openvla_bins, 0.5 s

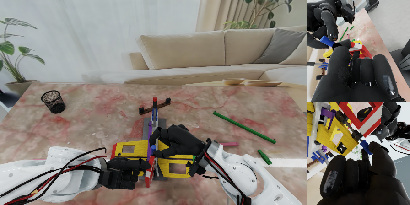R -2 137 496, -93 31 -18, 35 66 -66, 12, tips 7 -144 184, 13 -154 178, -26 -133 97, -14 -131 88, 7 -125 77. L -16 198 498, 99 -8 7, 0 68 73, 27, tips -43 131 192, -35 153 185, -41 124 94, -31 126 85, -12 122 85. Camera 689, 1 -68 -73

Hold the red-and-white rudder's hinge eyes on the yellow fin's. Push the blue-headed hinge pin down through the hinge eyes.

128 134 134 128 128 128 0 128 128 128 128 128 128 128 128 128 128 128 128 128 128 128 128 128 128 128 128 128 36 128 128 128 128 128 128 128 128 128 128 128 128 128 128 128
